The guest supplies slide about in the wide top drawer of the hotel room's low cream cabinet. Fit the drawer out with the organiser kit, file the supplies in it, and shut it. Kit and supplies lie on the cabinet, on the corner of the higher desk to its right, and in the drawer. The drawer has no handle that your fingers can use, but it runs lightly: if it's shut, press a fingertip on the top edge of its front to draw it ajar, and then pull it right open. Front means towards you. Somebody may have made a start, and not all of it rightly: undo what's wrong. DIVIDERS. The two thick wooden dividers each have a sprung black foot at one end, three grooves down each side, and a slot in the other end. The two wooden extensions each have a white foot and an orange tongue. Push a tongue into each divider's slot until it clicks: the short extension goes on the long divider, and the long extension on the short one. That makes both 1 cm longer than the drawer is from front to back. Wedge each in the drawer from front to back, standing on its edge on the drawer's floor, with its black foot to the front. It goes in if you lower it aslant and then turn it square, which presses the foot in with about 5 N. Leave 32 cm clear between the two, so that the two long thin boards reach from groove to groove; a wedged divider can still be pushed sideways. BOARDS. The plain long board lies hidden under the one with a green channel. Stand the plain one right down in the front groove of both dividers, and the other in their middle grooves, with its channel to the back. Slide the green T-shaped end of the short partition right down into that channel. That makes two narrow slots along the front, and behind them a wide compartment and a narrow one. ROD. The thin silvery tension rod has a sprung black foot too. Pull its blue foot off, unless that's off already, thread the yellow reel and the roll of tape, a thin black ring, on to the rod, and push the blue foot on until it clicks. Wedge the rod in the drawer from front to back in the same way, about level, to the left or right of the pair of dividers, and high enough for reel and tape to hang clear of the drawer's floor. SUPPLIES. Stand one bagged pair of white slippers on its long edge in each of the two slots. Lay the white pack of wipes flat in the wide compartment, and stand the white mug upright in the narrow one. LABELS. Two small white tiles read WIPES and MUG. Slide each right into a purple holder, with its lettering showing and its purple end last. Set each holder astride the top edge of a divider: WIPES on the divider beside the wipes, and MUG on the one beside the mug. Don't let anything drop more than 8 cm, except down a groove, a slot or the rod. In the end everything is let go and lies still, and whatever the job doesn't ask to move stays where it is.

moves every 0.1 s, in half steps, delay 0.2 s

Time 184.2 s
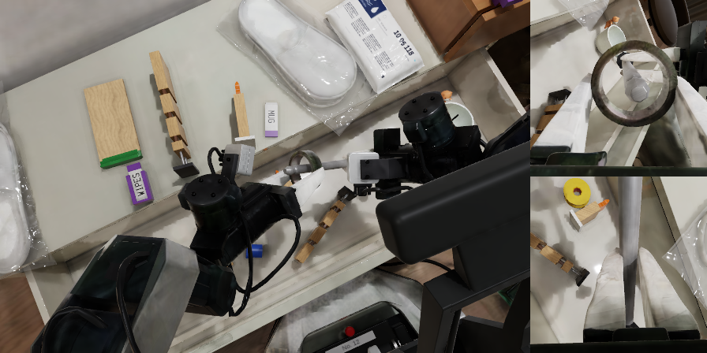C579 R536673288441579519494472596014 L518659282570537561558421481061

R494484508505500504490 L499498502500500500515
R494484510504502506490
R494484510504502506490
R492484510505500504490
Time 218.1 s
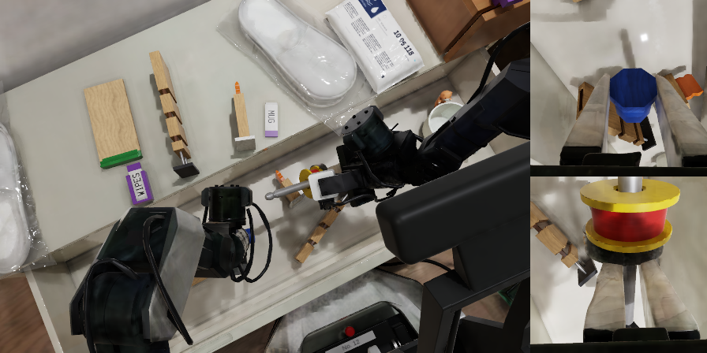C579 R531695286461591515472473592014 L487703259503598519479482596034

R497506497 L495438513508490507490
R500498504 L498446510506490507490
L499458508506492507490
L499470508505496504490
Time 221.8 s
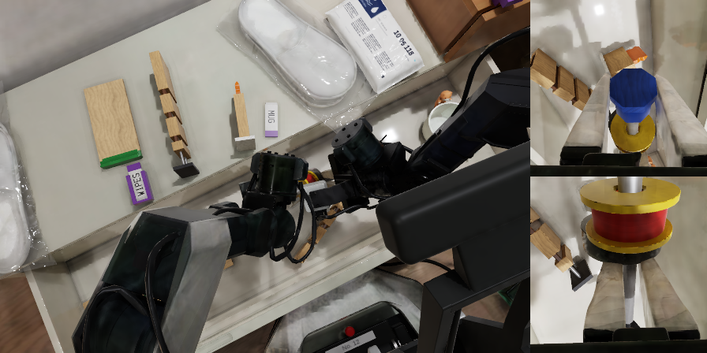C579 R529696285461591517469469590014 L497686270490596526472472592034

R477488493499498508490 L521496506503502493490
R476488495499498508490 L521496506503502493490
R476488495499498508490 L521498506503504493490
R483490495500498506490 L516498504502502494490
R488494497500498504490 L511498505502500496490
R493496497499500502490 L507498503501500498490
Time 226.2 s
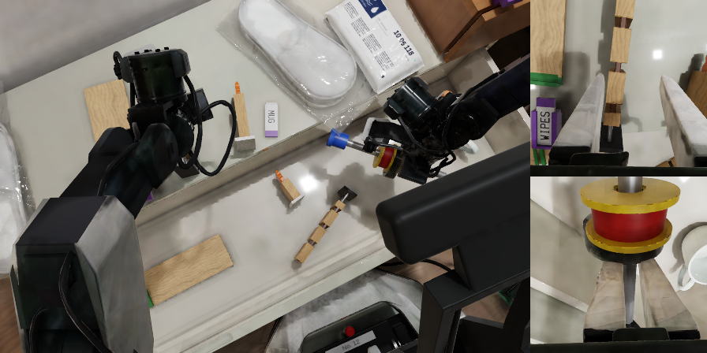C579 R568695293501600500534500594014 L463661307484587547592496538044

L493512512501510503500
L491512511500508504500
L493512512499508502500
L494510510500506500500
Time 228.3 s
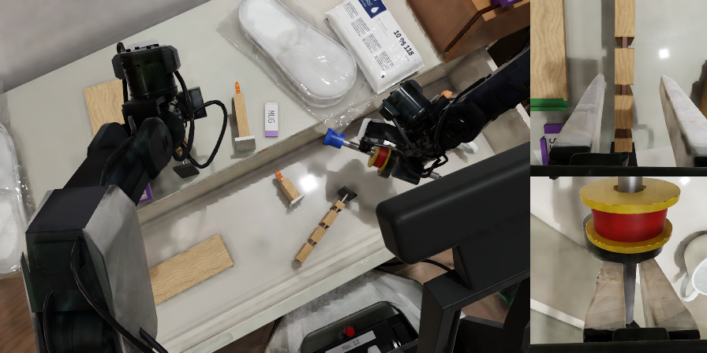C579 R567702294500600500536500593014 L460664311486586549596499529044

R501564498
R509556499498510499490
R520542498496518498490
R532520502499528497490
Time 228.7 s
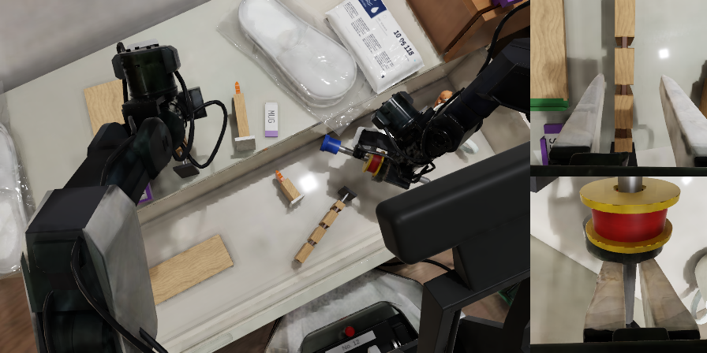C579 R567715293500600499538501592014 L460664311486586549596499529044

R535508504499534497490
R546504497496534494490
R556504495493534491490
R563508474487530488490
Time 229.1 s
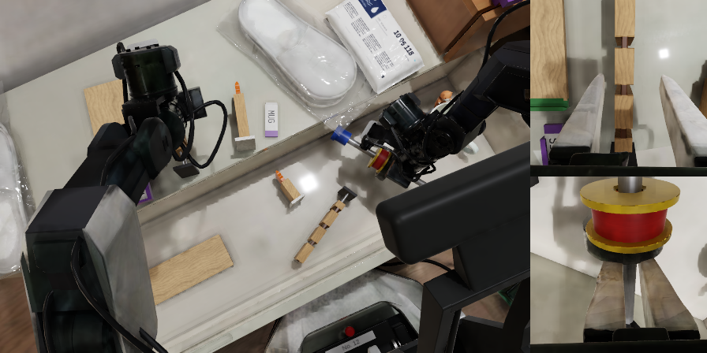C579 R572717296500600500556500583013 L460664311486586549596499529044

R569510457484526487490
R574510451482530486490
R574512446480530485490
R571510449482530486490
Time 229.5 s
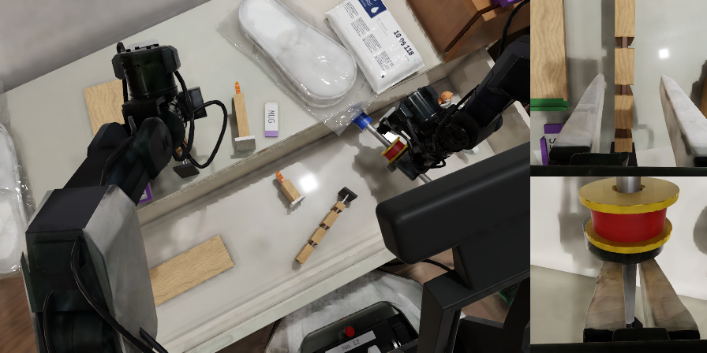C579 R579717298500600500574500567014 L460664311486586549596499529044

R566508456482532486490
R546506471487524490490
R531506478490512494490
R521506474490504494490
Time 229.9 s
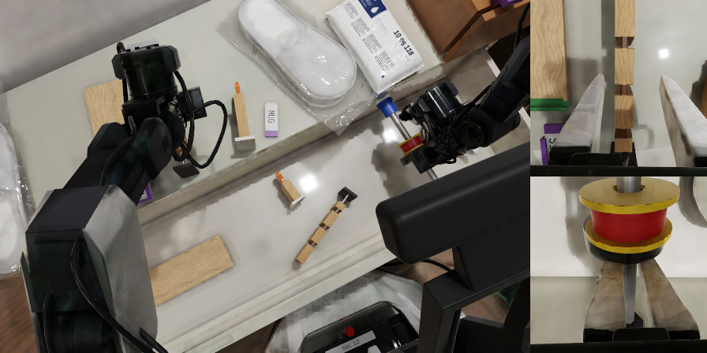C579 R587717301501600500589499545013 L460664311486586549596499529044

R516506476492502494490
R512506481492500494490
R511506485493500495490
R508506490496500498490
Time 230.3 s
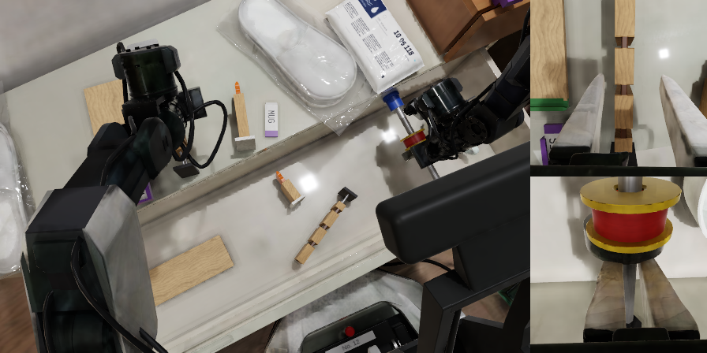C579 R587717302500600501590500544013 L460664311486586549596499529044

R504504495
R503504499498500499490
R503504497
R503504497
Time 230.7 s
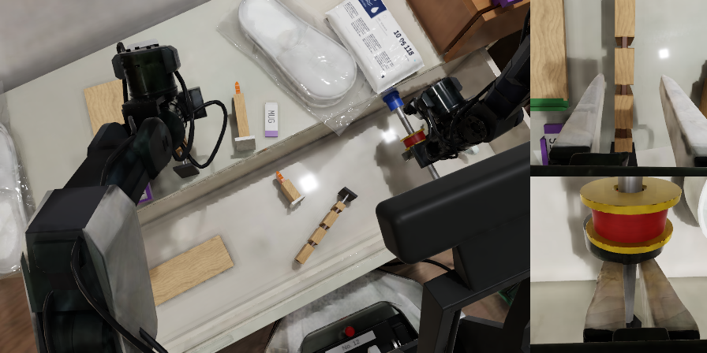C579 R587717302500600500590500544013 L460664311486586549596499529044

R504504495
R500506494
R497506490498498499490
R497504492
R499504493
R499504493
R499504493
R499504493
R499506491
R499506491
R499504493
R499504493
R499504493
R499504493
R499504493
R498504495
R498504495
R498502495
R498502495
R498502495
R500502496
R498502495
R498502495
R500502496
R500502496
R498502495
R498502495
R498502495
R500502496497500501528
R498502495497500501528
R501502498500500500520
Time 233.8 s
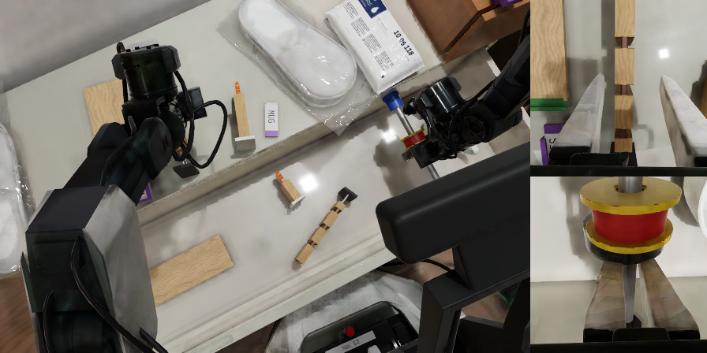C579 R586717301500600499590500544020 L460664311486586549596499529044

R509500504
R509500504
R509500504
R511500505
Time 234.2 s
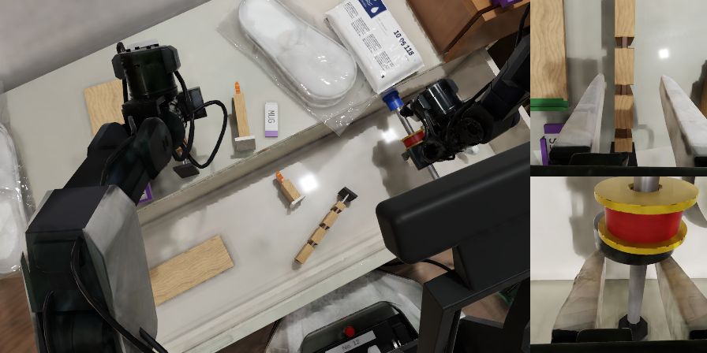C579 R585717301499600499589502545040 L460664311486586549596499529044

R509460504
R509420504
R488414508508500501500
R468432510514500503500
R450470495515498506500
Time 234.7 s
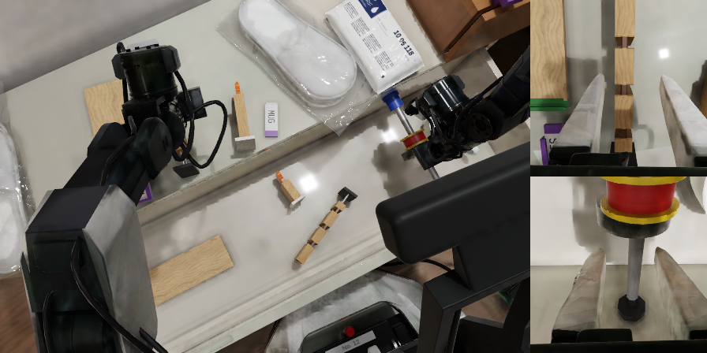C579 R584707301498600500589502545040 L460664311486586549596499529044

R439492490517496507500
R435502491519496508500
R464504494511498505500
R465504490511498505500
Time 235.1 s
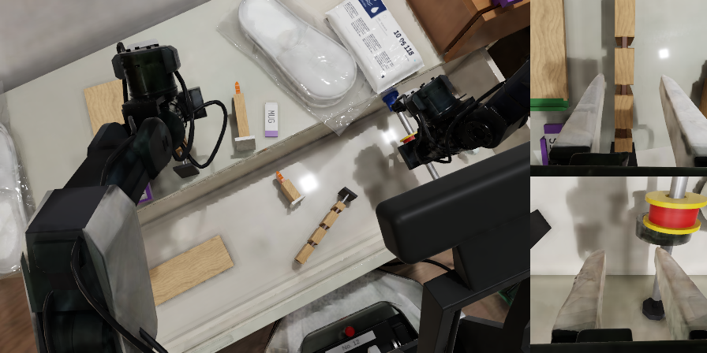C579 R571703300492599511588502547040 L460664311486586549596499529044

R454504492516500504500
R434504482516498509500
R463504489509498504500
R462502493511498505500
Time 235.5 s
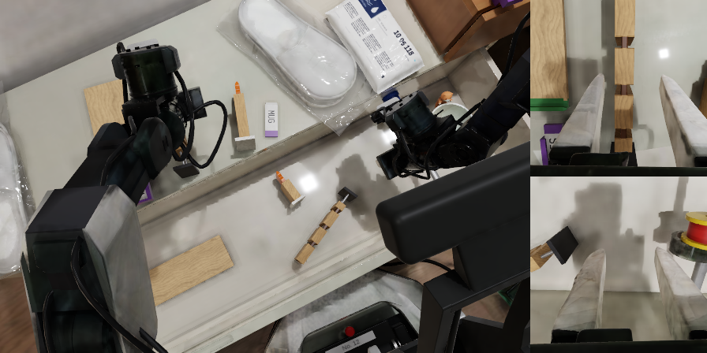C579 R562704297488598518587502549040 L460664311486586549596499529044

R450502495517500505500
R431504483518498509500
R461504489511498505500
R464506492511500505500
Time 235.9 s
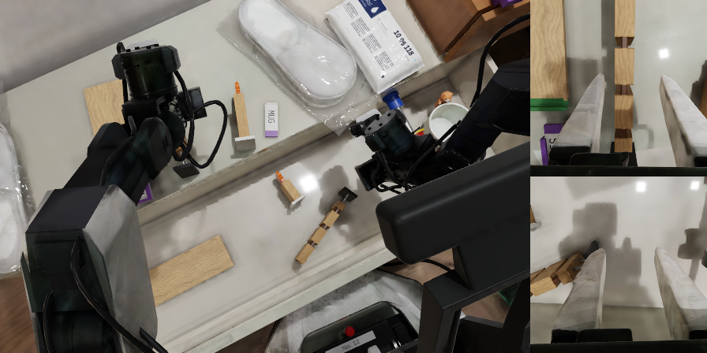C579 R551704294482595527586502551040 L460664311486586549596499529044

R451506493517500507500
R433508483518498509500
R461508489511500505500
R464512492513500505500
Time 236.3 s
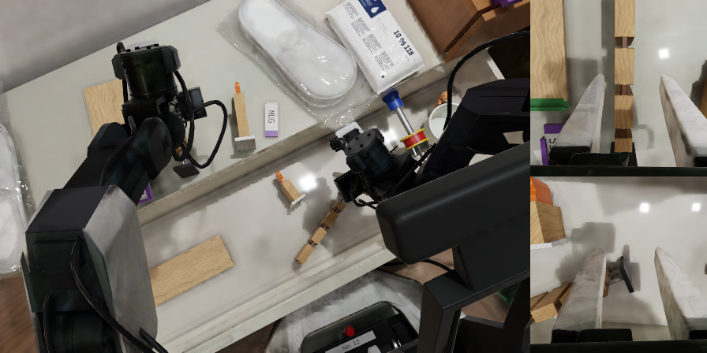C579 R540705291476591535585502552040 L460664311486586549596499529044

R453514494517500505500
R442518483517498507500
R462514487511498505500
R474512496511500505500
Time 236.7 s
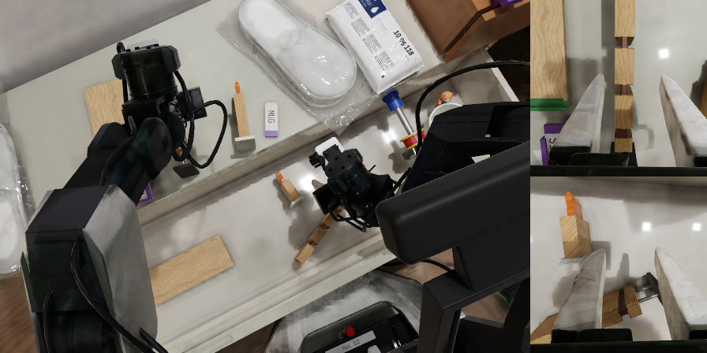C579 R528708286470585543584502554040 L460664311486586549596499529044

R475512503512502503500
R476514501509502504500
R481514499508500501500
R488510504508500501500
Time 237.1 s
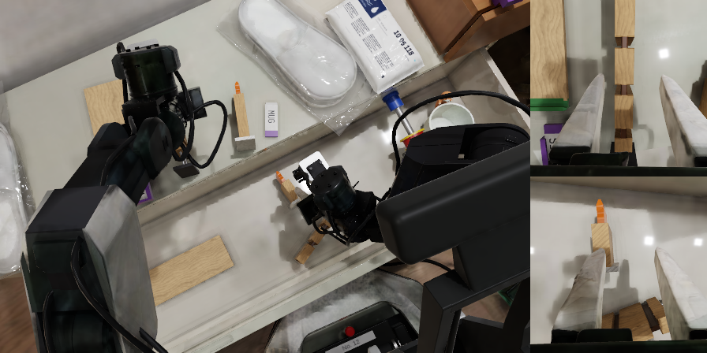C579 R522710284467582548583502555040 L460664311486586549596499529044

R490506504506502500500
R493506506506502500500
R493506506
R493508506504502500500
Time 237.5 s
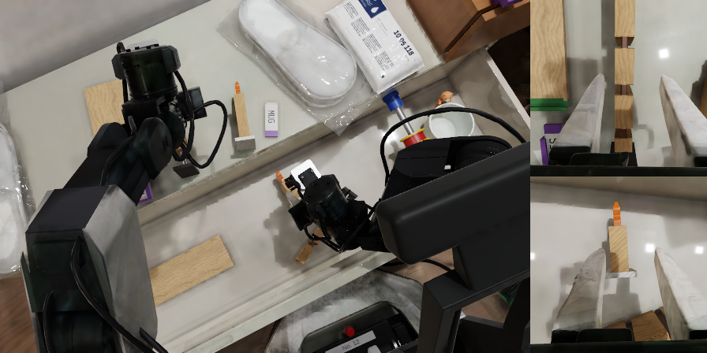C579 R518711283464579550583501556040 L460664311486586549596499529044

R493506506506502500500
R500504506
R505502509
R508500512
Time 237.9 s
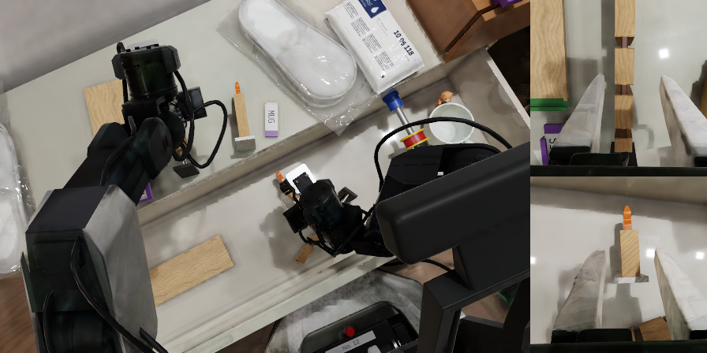C579 R516713282463577552582501557040 L460664311486586549596499529044

R507500514
R505500509
R505500509
R505500509
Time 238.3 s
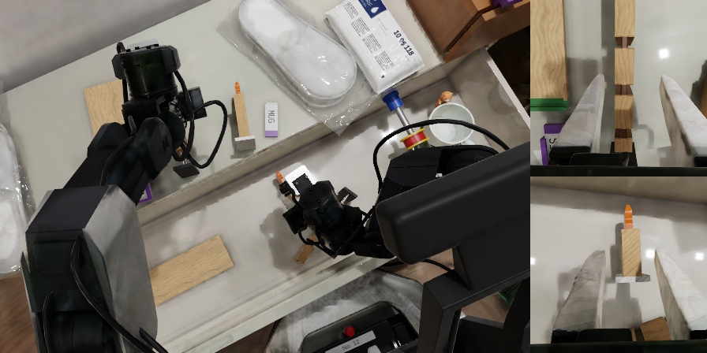C579 R516713282464577552582501557040 L460664311486586549596499529044

R505500509
R505500509
R503500508
R502500505
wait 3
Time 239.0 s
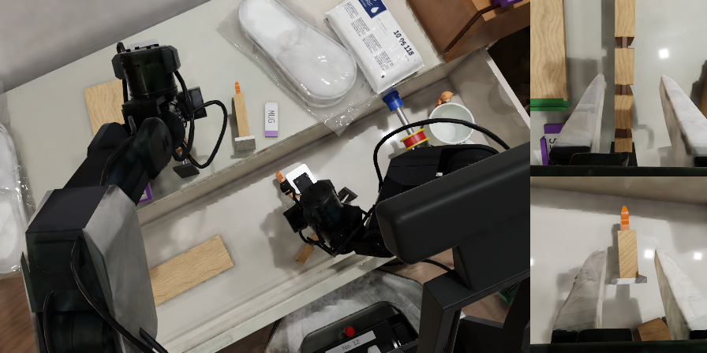C579 R516713283464577553583500556040 L460664311486586549596499529044

R498520506500498500500 L496522505
R494538510500494500500 L492540510
R496546509498494499500 L490550509
R499530502 L493532506
R497522501 L495520507
R495520502 L496516509
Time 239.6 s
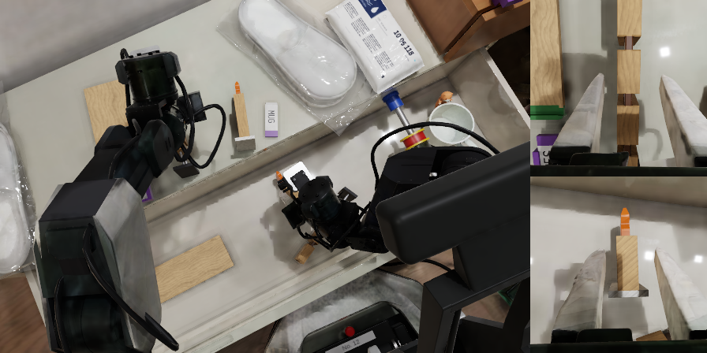C579 R516719285463577552581500558040 L459673312486587547596500529044

R495522502 L495516511
R499522502 L498520506
R497518501 L498516506
R497516501 L497512507
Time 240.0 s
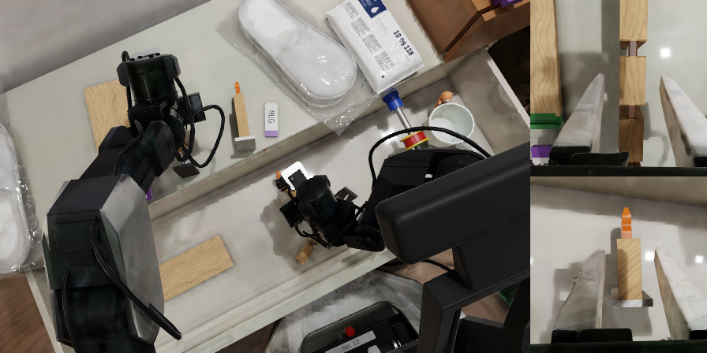C579 R515722286463577552581500558040 L459676313486587548596499529044

R497516501 L497512507
R498518499 L498514506
R499512497 L498510504
R499506497 L498502504
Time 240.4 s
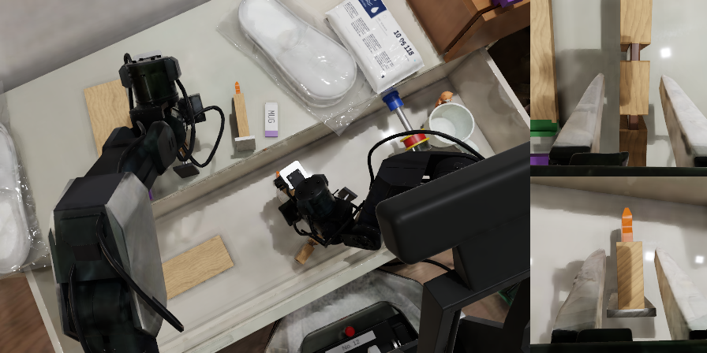C579 R514724287463577552581500558040 L458678314486587548596499529044

R499504497 L500498504
R501504498500498500460 L500496504502500501460
R502504496500496500460 L500498504502500501460
R502504496498498499476 L500498504502500501471
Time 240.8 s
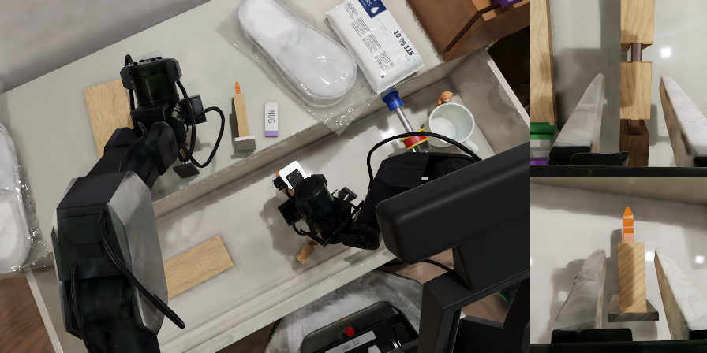C579 R514725287463577552581500558032 L458679314486587548596500529036

R502504496498500499483 L501498503502500501483
R502502496500500500483 L501498503502500501482
R502502496498498499483 L500496504502500501482
R502504496 L500496504
R502502496 L501498503
R502502496 L501498503
R502504496 L501498503
R502504496 L500496504
R502502496 L500498504
R502502496 L501498503
R502502496 L501498503
R502504496 L500496504
R502504496 L500498504
R502502496
R502502496
R502504496
R502504496
R502502496
R502502496
R502502496
R502504496
R502504496
R502502496
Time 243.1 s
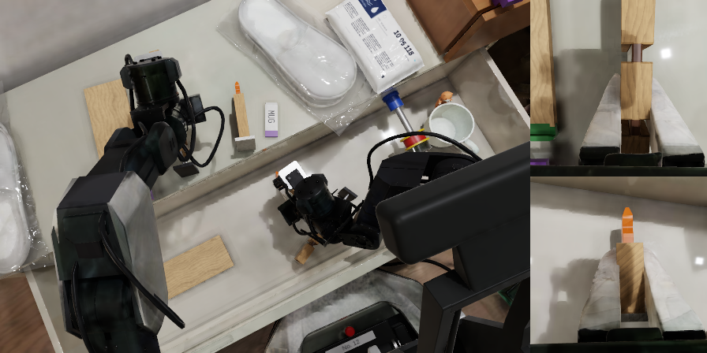C579 R514725287462577552581500559018 L458679314486586548596500529018

R502502496
R502502496
R502502496
R502504496
R502502496
R505470498498494499490 L500470500499504497490
R510438497496490500490 L499440502497508497490
R516430502493478506490 L500428506496520494490
R515430506492468510490 L499424513499530491490
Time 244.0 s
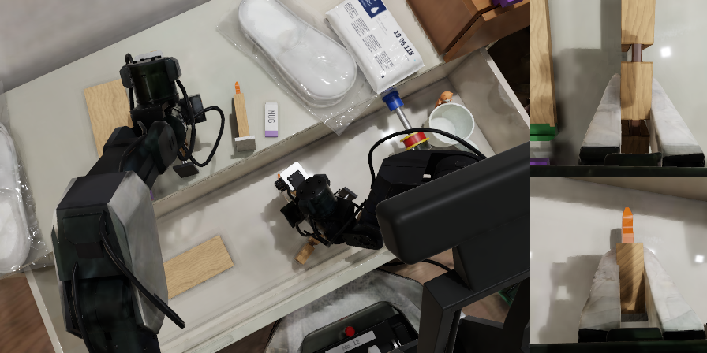C579 R516724285462579549579500562018 L458678314487588547596500527018

R529446508489466506490 L502436501497532490490
R535456510488466504490 L507446488496532490490
R531454513490466504490 L522446477494532489490
R529454514489466506490 L528444473494532489490
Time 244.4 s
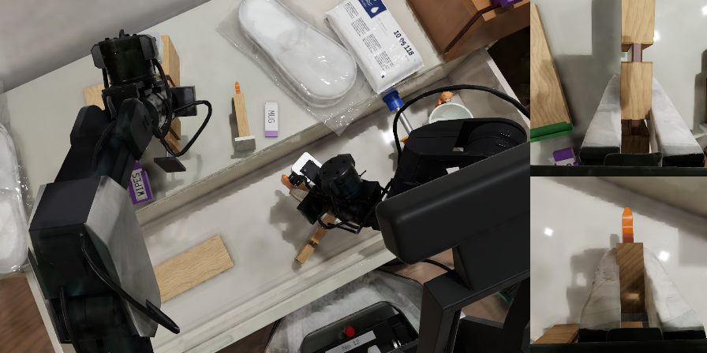C579 R520711285447580528559511580018 L461666314506590544600492502018

R528454516489468506490 L536444465496534490490
R527456518489468506490 L541448458496532490490
R524458514489466506490 L547456448494532489490
R522460515490468504490 L555464445492534488490
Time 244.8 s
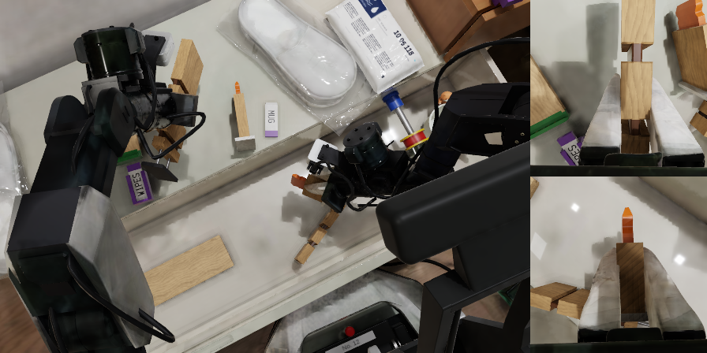C579 R525703285439579505535521591018 L467658308521590538597486479018

R510474517494482504490 L537478461493520491490
R508472518496482505490 L537484461495520491490
R513468512491472505490 L547486448493528491490
R507472514494482504490 L539486458495522491490
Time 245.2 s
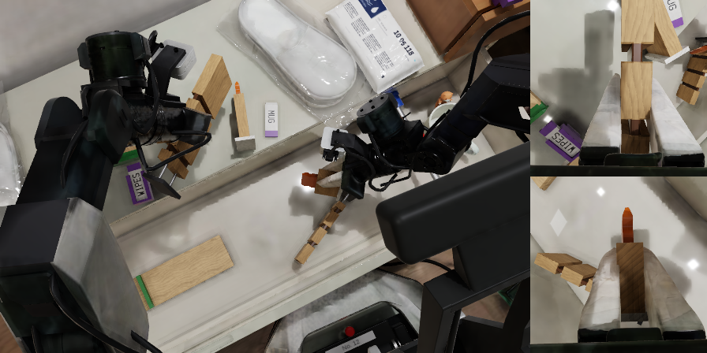C579 R529698286438577487516529595018 L475655299533590528590479462018

R506470522495482507490 L537490457495522491490
R511468509493470508490 L544498445494528489490
R507476514494482504490 L538498455493520491490
R505474515494482504490 L534508454492520493490
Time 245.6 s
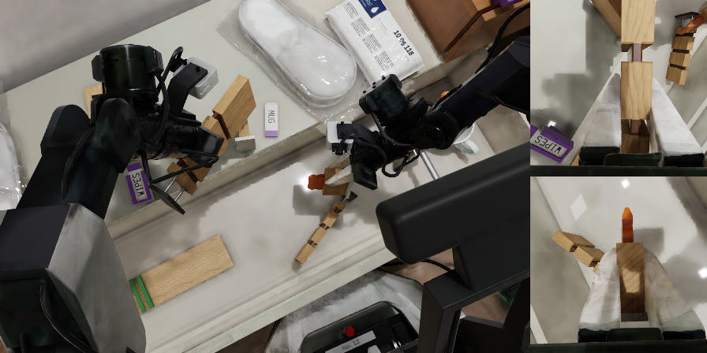C579 R533694285440574469496536593018 L483654291542589519580473447018

R508468507493472508490 L539516447493528491490
R504474510494480504490 L534514454493522491490
R504478510494482504490 L528524458493520491490
R508476501491474505490 L530536454493526491490
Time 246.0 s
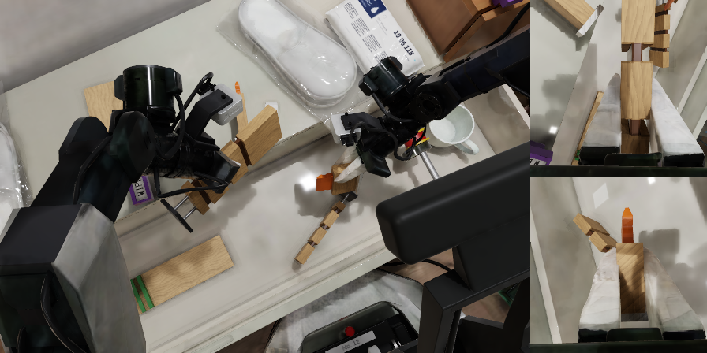C579 R535688287444571457482540590018 L490658282548587508570467437018

R506480502492478503490 L527536455492522493490
R488484502495486502490 L524546458490520492490
R474486494497488503490 L520552461493522491490
R469486487498488506490 L517554464493520491490
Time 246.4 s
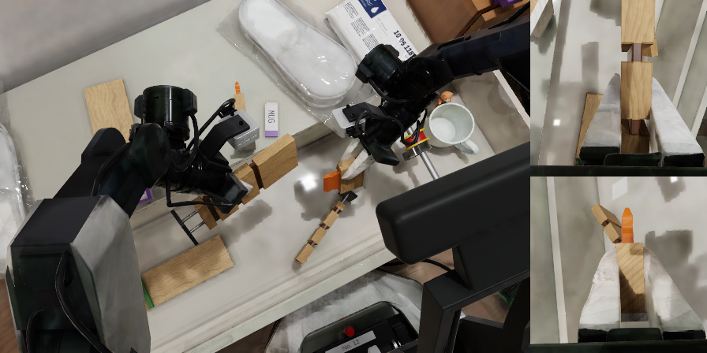C579 R536684286449567445468544584018 L494664276552585499559463428018

R478490491498494504490 L509534473492512494490
R490496498 L504526480493508497490
R496498500 L503522486497508497490
L504524484496508494490
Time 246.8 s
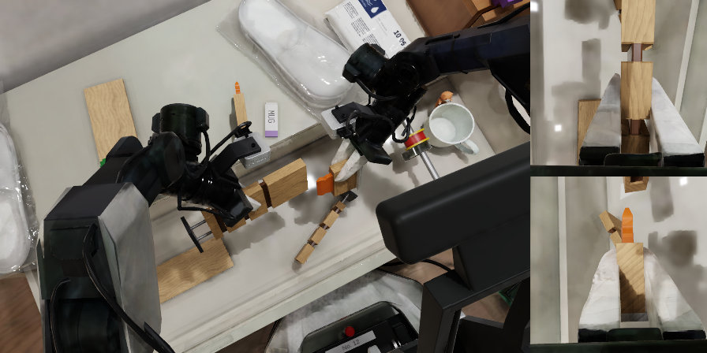C579 R533683285452565441463545581018 L497674271555583490548459422018

L502522484495508496490
L501518487497506497490
L502512490
L501508492497504497490
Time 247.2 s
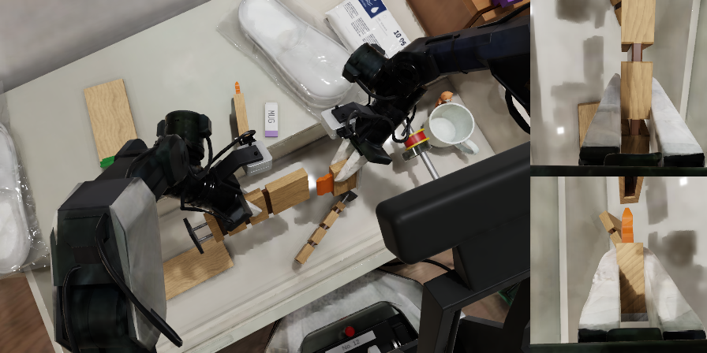C579 R533683285452565441463545581018 L497680269556582486542457420018

L502508490495504496490
L502510490494504498490
L501508487496504498490
L500502489
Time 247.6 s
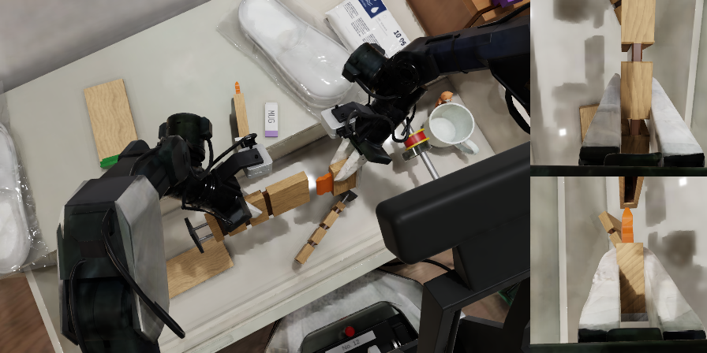C579 R532682285452565442463545581018 L497682269557581485540457419018

L499496493
L500494494
L500494494
L500494494
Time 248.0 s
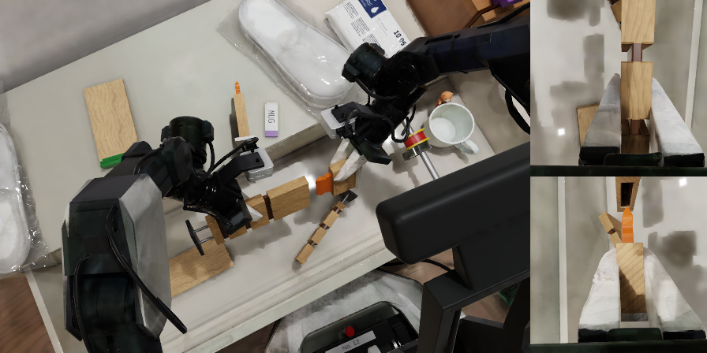C579 R532682285451565441462545581018 L497684268557581483539456419018

L500494494
L500494496
L500494494
L500494496
L500494496
L499492497
L499494497
L501494498
L501494498
L499494497
L499494497
L501494498
L501494498
L499494497
L499494497
L501494498
L501494498
L499494497
L499494497
L501494498
R493500495500502500490 L501494498
R487502490500506500490 L501494498
R487502488 L499494497
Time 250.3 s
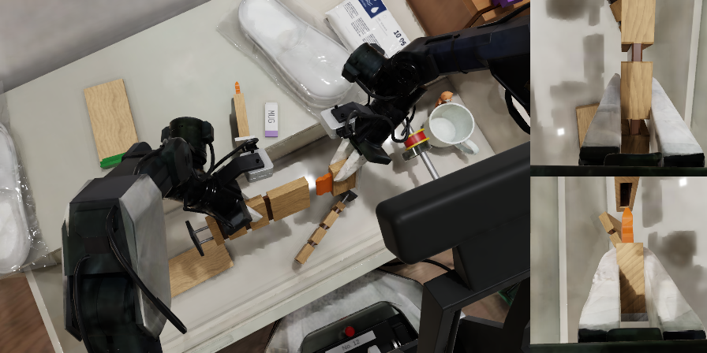C579 R532682285451565442463545581018 L497684268557581483539455419018

R494500493 L499494497
R488496497 L500494500
R484498496 L501496498
R480498492 L501496498
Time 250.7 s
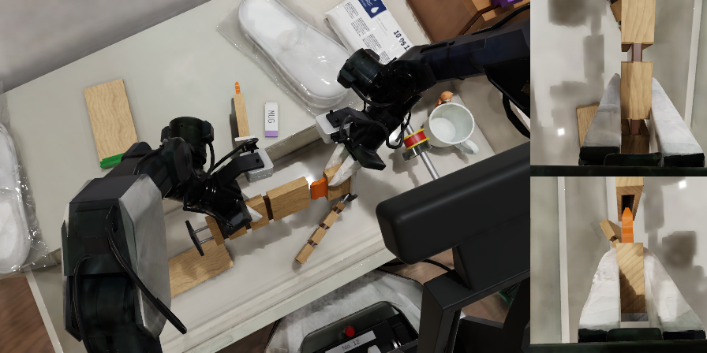C579 R530683283450564442464546581018 L497683268557581483539456419018

R480498492 L500494500
R476498490 L502494501
R474496489502498501490 L506494502502500496490
R481498492 L504494502
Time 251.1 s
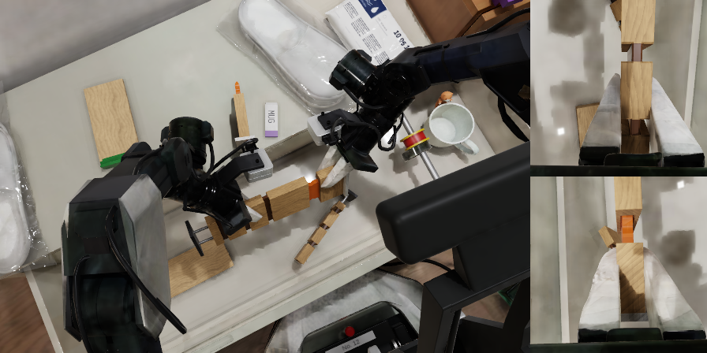C579 R526682282450565443465545582018 L497684268556581483539456419018

R483496493 L506494500
R483496493499500502490 L508492501
R482494491 L510492502
R487496495 L508492501
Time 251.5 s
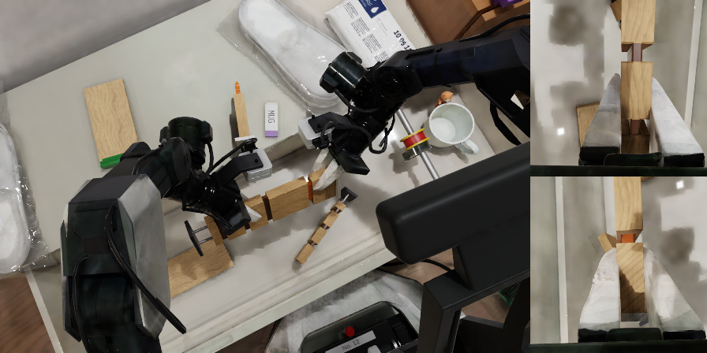C579 R522682280450565443464544582018 L497683268557581483539455420018

R486494497498500504490 L511492505502500494490
R483490495500500506490 L517490507503500493490
R481488492499500508490 L520488508504502491490
R480486492501500509490 L524488510506502492490
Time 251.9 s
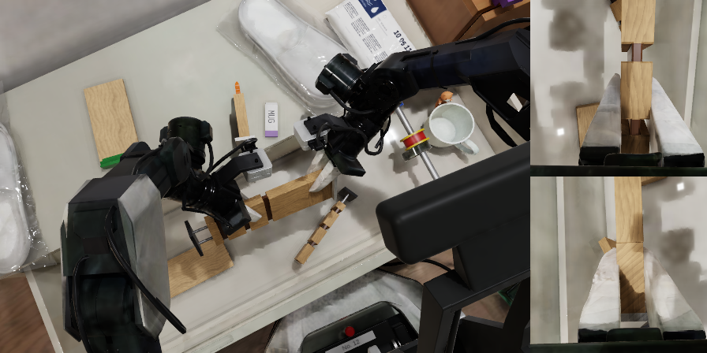C579 R521682280450565443464545582018 L497683268557581483539455420018

R481486492501498509490 L524486510504500491490
R482486491499498508490 L524486510504500491490
R482486491499498508490 L524486510506502490490
R482486491499498508490 L524486510506502490490
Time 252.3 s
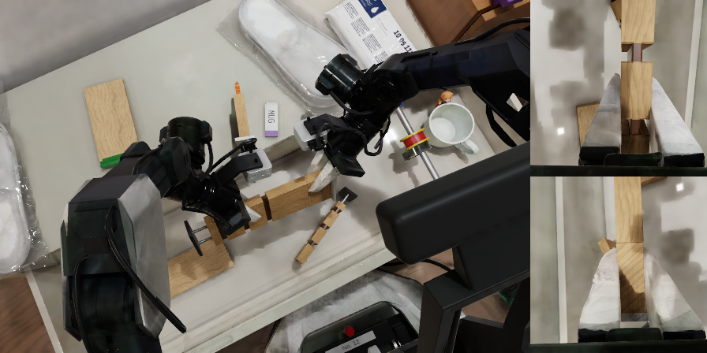C579 R521682280450565443464545582018 L497684268556581483539455420018

R482486491499498508490 L524486510504500491490
R481486492499498508490 L524486510504500491490
R481484492499498508490 L524486510506502490490
R481484492499498508490 L524486510506502492490
R485488494500498506490 L519488508503500493490
R491492496500500504490 L513490505502500494490
R493494497501500503490 L508492501502502496490
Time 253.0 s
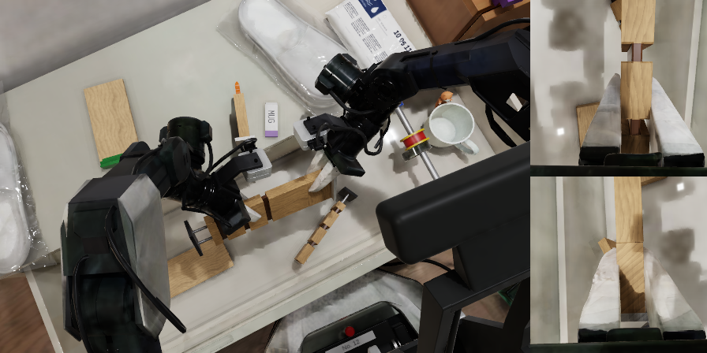C579 R521682280450565443464545582018 L497683268557581483539455420018

R497500497500498500490 L504492500499500497490
R499500497 L503492499
R500500500 L501496498
R503502499499500497490 L499496497500500500490
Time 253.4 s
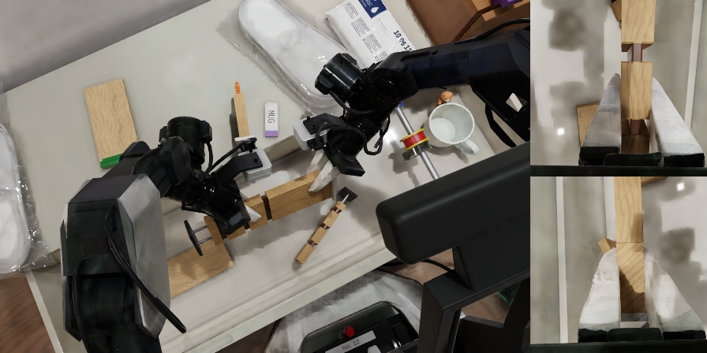C579 R521682280450565443464545582018 L497683268557581483539455420018

L499496497
L499496497
L501496498
L501496498
